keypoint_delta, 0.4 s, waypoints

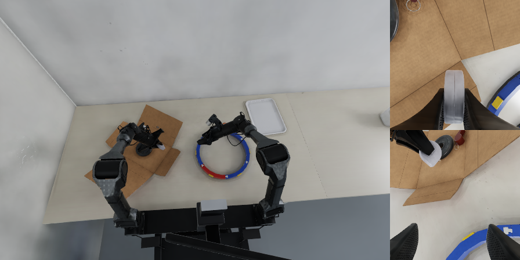R 37 921 462, -79 62 -5, 36 53 77, 69. L -195 970 452, 43 90 12, 74 -42 52, 16. Camera 1070, 0 87 49, 100 0 0

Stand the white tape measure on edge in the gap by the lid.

R532509478504521532545533466 L440504475415535477445509483
